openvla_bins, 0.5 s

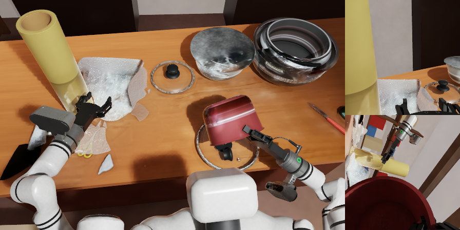R 207 41 720, -81 -57 -10, 19 -10 -98, 12. L -232 -51 795, 23 -65 73, 97 23 -10, 62. Camera 816, 0 -55 -83

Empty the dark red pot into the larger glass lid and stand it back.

116 83 117 60 151 112 0 128 128 128 128 128 128 255
